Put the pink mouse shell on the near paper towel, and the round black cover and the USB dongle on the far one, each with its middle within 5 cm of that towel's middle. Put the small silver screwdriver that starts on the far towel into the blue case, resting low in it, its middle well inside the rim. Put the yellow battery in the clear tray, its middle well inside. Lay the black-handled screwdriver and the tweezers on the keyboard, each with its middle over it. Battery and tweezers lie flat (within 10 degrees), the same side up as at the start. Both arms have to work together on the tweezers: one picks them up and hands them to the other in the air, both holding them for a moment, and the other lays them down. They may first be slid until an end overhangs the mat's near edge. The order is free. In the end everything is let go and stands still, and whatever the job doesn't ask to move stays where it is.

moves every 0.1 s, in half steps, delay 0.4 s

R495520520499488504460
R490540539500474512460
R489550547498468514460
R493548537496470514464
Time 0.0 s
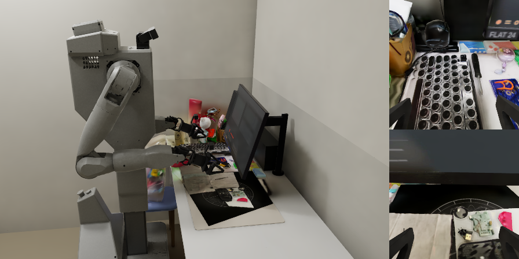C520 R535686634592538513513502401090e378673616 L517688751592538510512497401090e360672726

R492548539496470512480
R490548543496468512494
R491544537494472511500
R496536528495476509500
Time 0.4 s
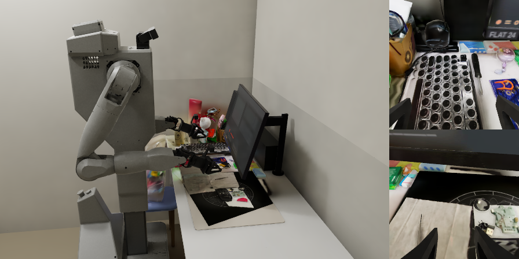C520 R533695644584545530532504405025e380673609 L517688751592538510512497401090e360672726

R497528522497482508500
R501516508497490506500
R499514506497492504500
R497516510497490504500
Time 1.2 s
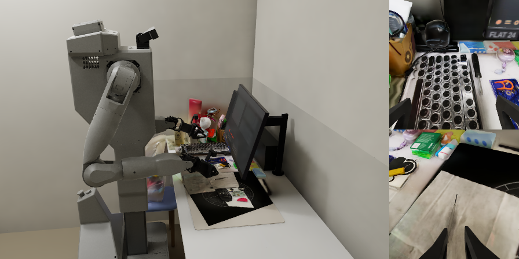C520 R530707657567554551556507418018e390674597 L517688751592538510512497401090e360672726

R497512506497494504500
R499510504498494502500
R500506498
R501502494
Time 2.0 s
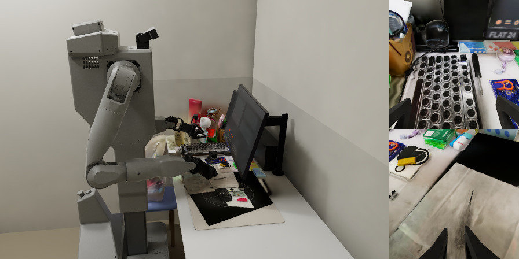C520 R530710660562556555562508422018e394675594 L517688751592538510512497401090e360672726

R501500494
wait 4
Re510494471
Re522486445
Re533482428
R505498495e537480428
Re539476427
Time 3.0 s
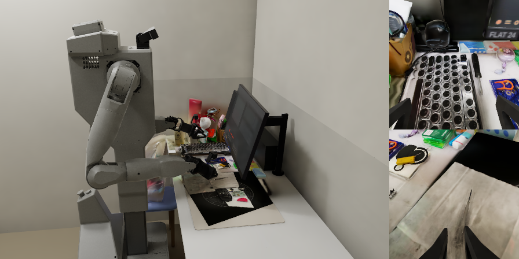C520 R530711660562557555562508422018e395674591 L517688751592538510512497401090e360672726

R496502501e543472423
R498504498e548468420
R501502494e552466421
R501502496e556464423
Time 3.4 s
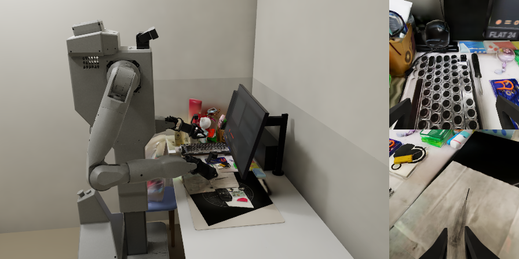C520 R530711660561557555563507422018e400671581 L517688751592538510512497401090e360672726

R499504494e558460423
R497504495e559458426
R499504494e563456428
R501502494e564454432
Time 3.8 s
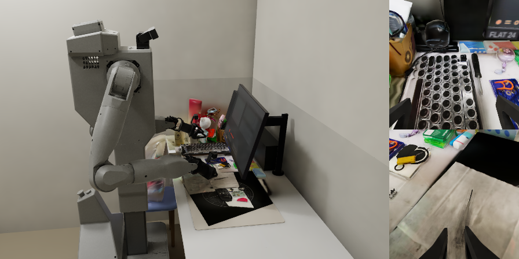C520 R530711660561557555563507422018e406667571 L517688751592538510512497401090e360672726

R499502492e568452435
R499502490e567450439
R499504492e571448442
R499504494e572448448
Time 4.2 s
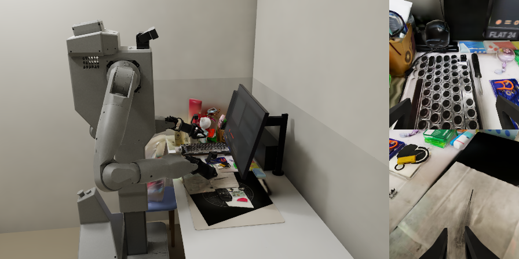C520 R530711660561557555563507423018e416661560 L517688751592538510512497401090e360672726

R501502492e574446450
R502502488e575444454
R502502488e575442458
R502502488e576442462
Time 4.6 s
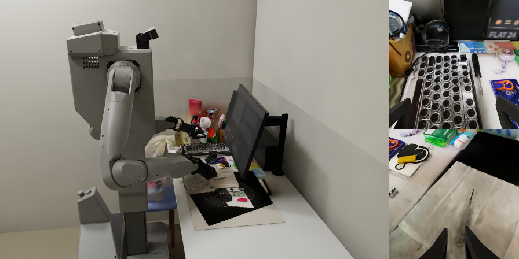C520 R529711661561557555563507423018e426654551 L517688751592538510512497401090e360672726

R502502488e559454472
R502502488
R497506492
R484514498
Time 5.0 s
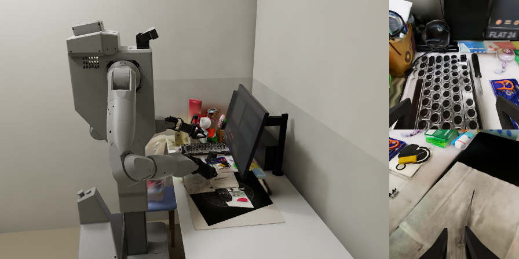C520 R529711660561557555563507423018e436647546 L517688751592538510512497401090e360672726

R490510499
R501502496
R508496497
hold
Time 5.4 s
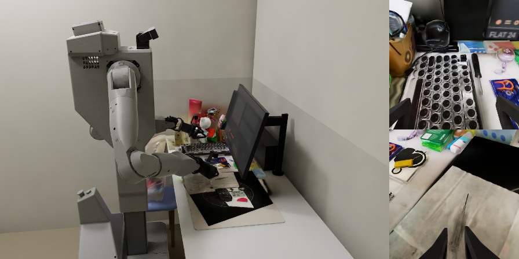C520 R529711660561557555563507423018e441643544 L517688751592538510512497401090e360672726

R494504501
R494504499
hold
hold
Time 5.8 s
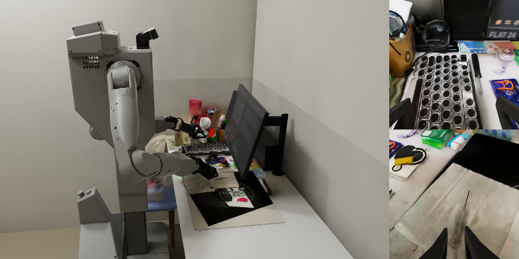C520 R530710659562557554563507422018e442642543 L517688751592538510512497401090e360672726

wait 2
R509506505500512500500
R519510509500524500500
R512506518502516500500
R505506523504514503500
R511508510502516502500
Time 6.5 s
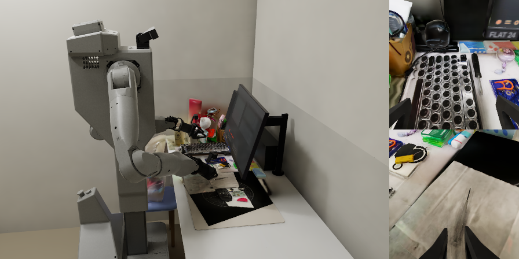C520 R531711658564557552560505420018e442644544 L517688751592538510512497401090e360672726

R513508508502518500500
R506506515502510500500
R504508513502510502500
R509510509500512502500
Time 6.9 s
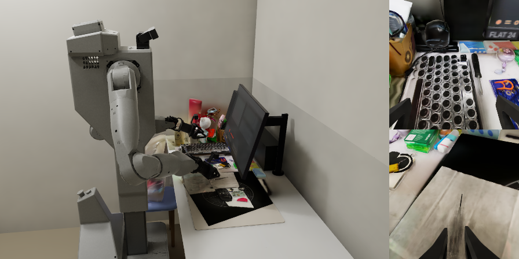C520 R535712659570557543548506413018e441648548 L517688751592538510512497401090e360672726

R509510509500514500500
R505510511502508500500
R499506510
hold
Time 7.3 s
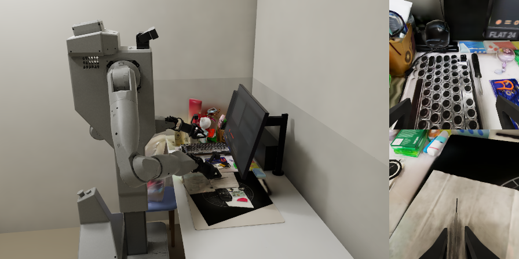C520 R537713660574557537541506409018e440652552 L517688751592538510512497401090e360672726

hold
hold
R500506500
R500512498500496500500
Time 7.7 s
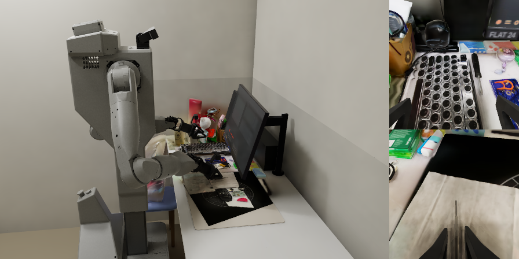C520 R537714662575557534537506408018e440655554 L517688751592538510512497401090e360672726

R498516500
R500514500
R500508502
hold
R500502502500500500482
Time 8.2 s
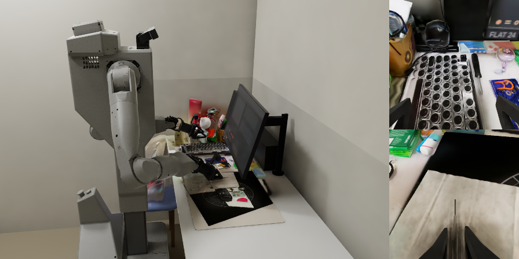C520 R537716661574557535538507408018e440655554 L517688751592538510512497401090e360672726

R498502502500500500482
R498502500500500500495
hold
hold
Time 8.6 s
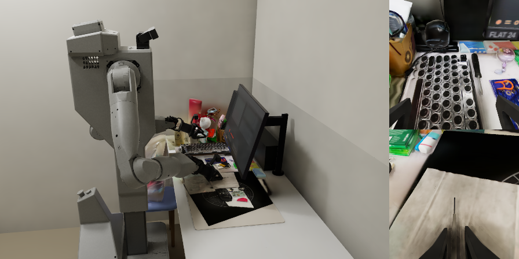C520 R537716662574556536539508408006e440655555 L517688751592538510512497401090e360672726

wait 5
R495480505
R491458509
R490458539500504500496
R495470562502508500496
R497480576504506501496
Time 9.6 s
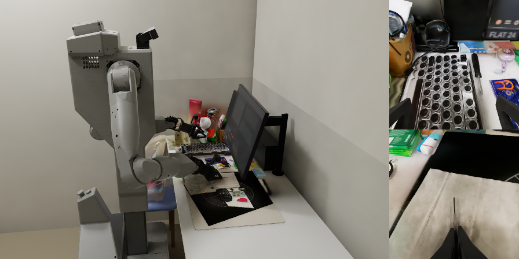C520 R537716661575557535538507408005e440656555 L517688751592538510512497401090e360672726

R495480590506504499496
R500480581505508497496
R503480579505508497496e486554581
R500482583504506499496e479554588
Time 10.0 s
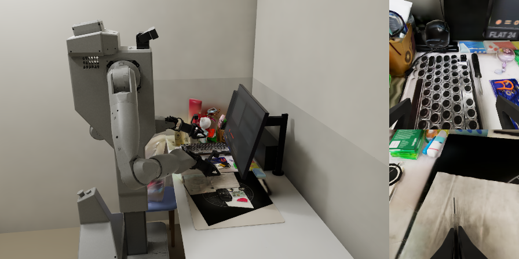C520 R533713670574559532535507406005e439659560 L517688751592538510512497401090e360672726

R494488584506508501496
R488494583506506501496
R493494580504506499496
R499492579502508498496e465542602
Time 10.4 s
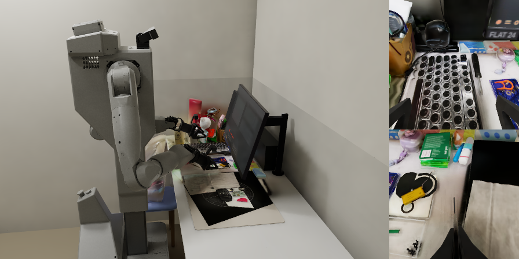C520 R534710683577557528530507405005e438668574 L517688751592538510512497401090e360672726

R503488577504508499496e454540611
R496492580506510501496e449536614
R484502583506506503496e455528605
R486502569504506503496
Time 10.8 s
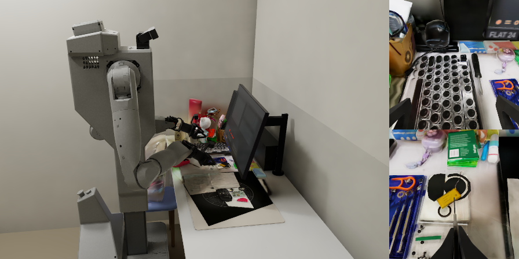C520 R531711697578557525526508404005e434676590 L517688751592538510512497401090e360672726

R497494548504506501496
R506492531e467508560
R509494522501504496496e469506550
R499500524
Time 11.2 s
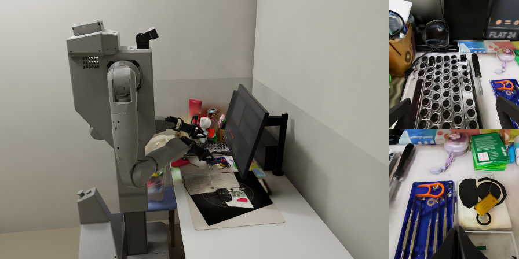C520 R529711711578558523521510403005e427681607 L517688751592538510512497401090e360672726

R487506533
R504498513e514500504 Le500500500
R509494505
R510492512502502498496
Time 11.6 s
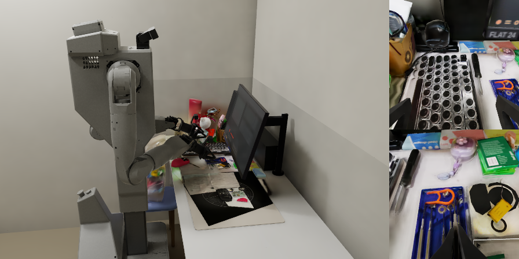C520 R529712716579557521519509402005e423682616 L517688751592538510512497401090e360672726

R510496512
R509494509e520500503 Le500500500
R508490513
R513488506
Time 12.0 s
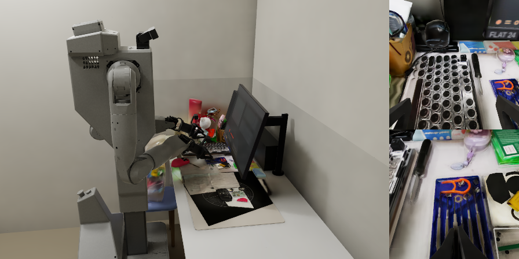C520 R528713718579557521519510402005e423683618 L517688751592538510512497401090e360672726

R515490496
R512490498
R510490497
R510492497
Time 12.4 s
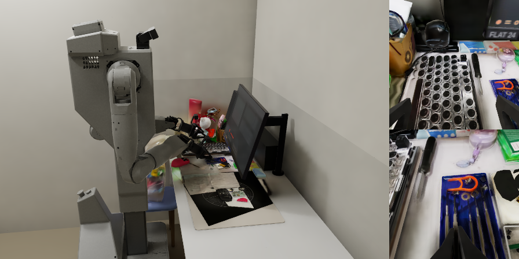C520 R527714721579557521519510402005e425683618 L517688751592538510512497401090e360672726

R510492497
R508492497
R506494499
hold
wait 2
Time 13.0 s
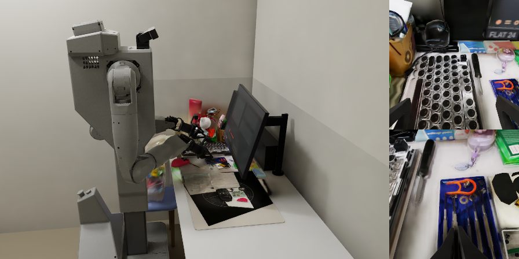C520 R528713720580557521518510402005e425683618 L517688751592538510512497401090e360672726

R504504499
R507508495500502500496
R509510493
R505516497e489500508
R500518500e489500508
R496514501
R489510508
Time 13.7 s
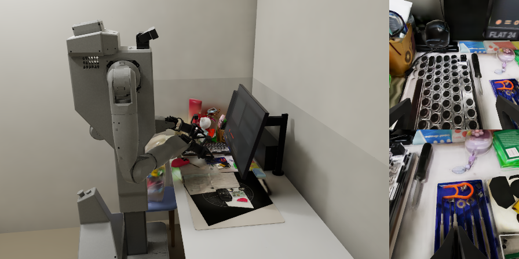C520 R530713719580557520517510402005e426682618 L517688751592538510512497401090e360672726

R491506509
R493504505500500502514
R493502505500500502506
R493502505
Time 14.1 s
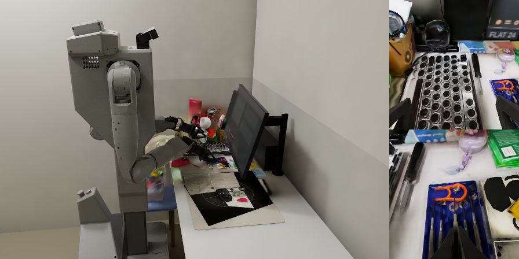C520 R531715718580556519517510402005e425683619 L517688751592538510512497401090e360672726

hold
hold
hold
hold
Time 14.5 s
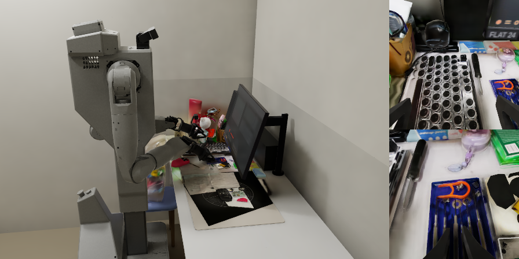C520 R530716719580557520517511402010e425683619 L517688751592538510512497401090e360672726

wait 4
R505482491500492500500
R511466481500482502500
R521470465497472504532e512496445
R534486446493466503532e526490429
R533494442493464505519
R524500447491462505500
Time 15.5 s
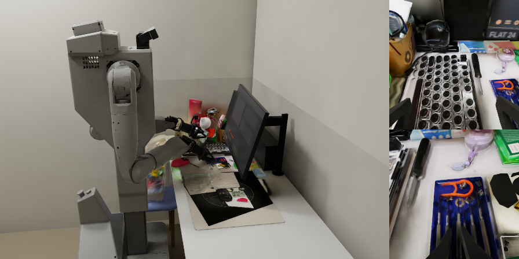C520 R529713720577558525523511403010e426682616 L517688751592538510512497401090e360672726

R524492461494478501500
R527488466494482499500
R520488477498476502500
R514494474498474502500
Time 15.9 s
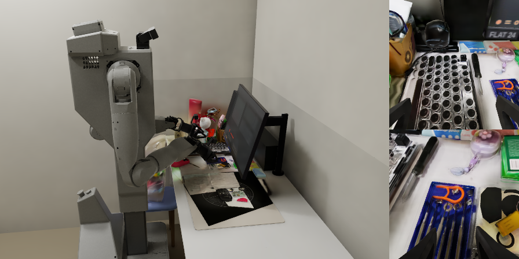C520 R533713712566563542546510412041e431680604 L517688751592538510512497401090e360672726

R525494465494490497500
R522492475496492499500e542478462
R510492489498488502500e542478464
R510492485498484500500
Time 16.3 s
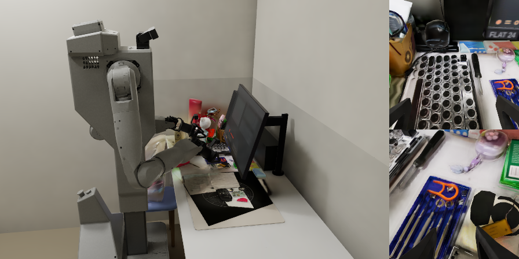C520 R536712707558564550559509420041e439677594 L517688751592538510512497401090e360672726

R526488471496490497500
R519492479496488499500
R513496482496488499500
R510496487498492500500
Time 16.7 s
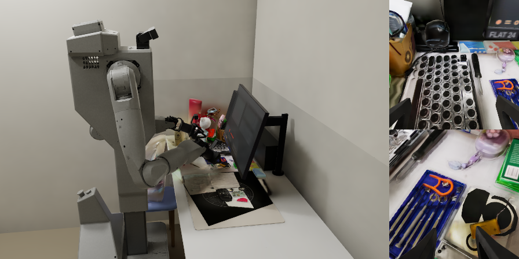C520 R537712704554566553565508424041e446673587 L517688751592538510512497401090e360672726

R512496486e521484481
R507496493e516490488
R507494495
R509494495
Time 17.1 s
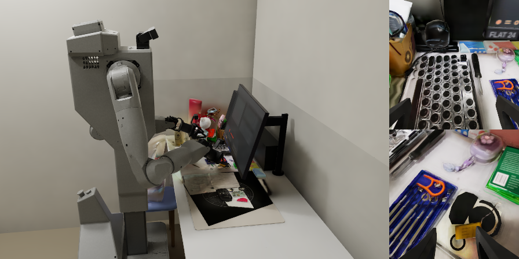C520 R539710701550566556570507429041e450670582 L517688751592538510512497401090e360672726

R507496495
R505496497
R502498498
hold
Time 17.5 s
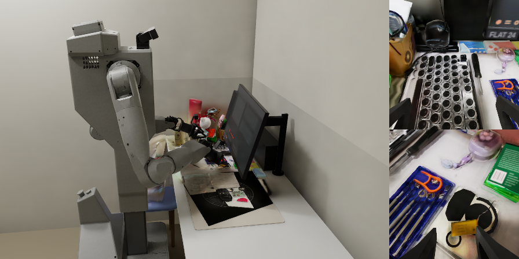C520 R539711701549567556571507430041e452669581 L517688751592538510512497401090e360672726

hold
hold
hold
R504504501
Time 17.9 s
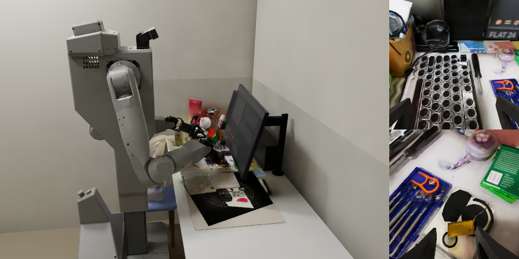C520 R540711700550567555570506429041e452669581 L517688751592538510512497401090e360672726

R510508503500504500500
R512510504500506500500
R509512509500506500500
R506508511
R503506508e507500505
R499502504
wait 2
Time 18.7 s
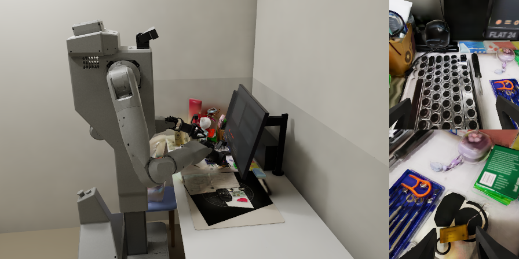C520 R542713701552567553568506427041e453669582 L517688751592538510512497401090e360672726

hold
hold
R500508500
R502512500
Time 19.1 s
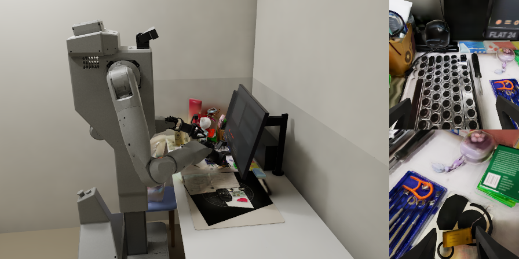C520 R542713701552567554568506427041e453669583 L517688751592538510512497401090e360672726

R500512500
R498512502
R497514504
R497512504
R497506504
R497502504500498500468
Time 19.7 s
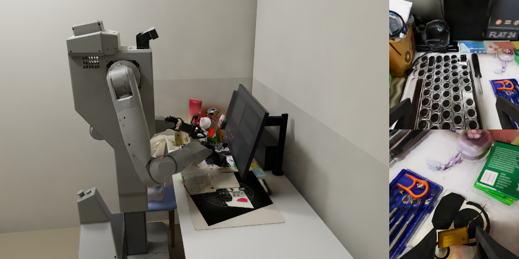C520 R543715701552567553567506426041e453669583 L517688751592538510512497401090e360672726

R497502504500498500468
R498502502500498500477
R498502502500500500477
R498502502500500500477
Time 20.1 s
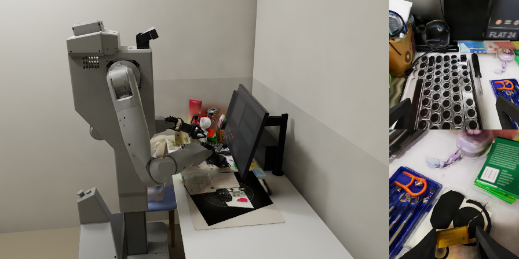C520 R543716701552567553567506426037e453669583 L517688751592538510512497401090e360672726

hold
hold
hold
hold
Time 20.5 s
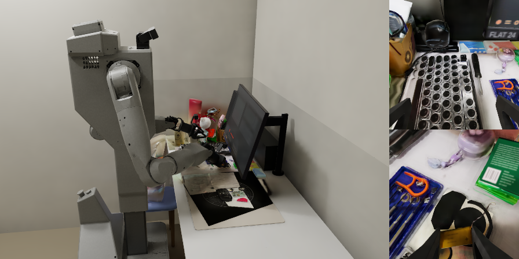C520 R543716701552566554568506427032e452670583 L517688751592538510512497401090e360672726

hold
R494484499500506500490
R486468498500514500490
R470472500500526498490
R453488505500532498490
R440506508502536500490
R442506508502534500490
R465500507502522500490e447520533
R475496504502518498490
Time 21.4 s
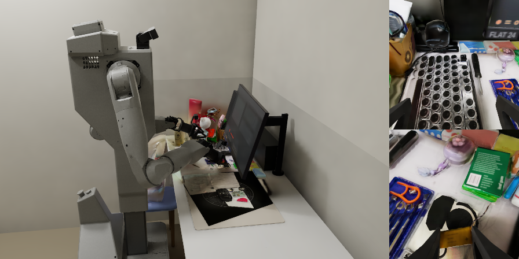C520 R543711698561566544557502418032e447672585 L517688751592538510512497401090e360672726

R484490498501522496490
R480494495500522498490e434518549
R473500508502514500490e430518553
R473504508502512502490
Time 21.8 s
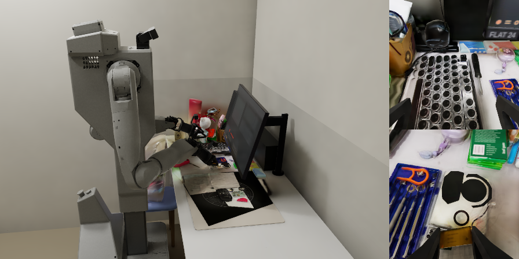C520 R533713700569566530539502408032e432678595 L517688751592538510512497401090e360672726

R475508504500512502490
R486504496500514498490e441508548
R488502496500514498490e431506559
R479510505502510502490
